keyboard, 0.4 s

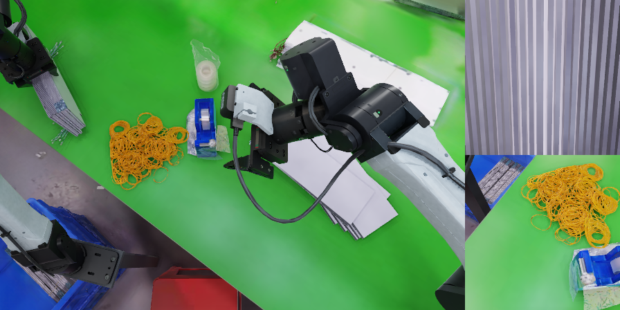R 2 486 205, -77 63 4, 6 1 100, 98. L -460 637 433, -6 98 17, 83 -5 55, 47. Camera 734, 0 94 34, 100 0 0

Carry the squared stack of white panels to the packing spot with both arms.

L> f11 x45
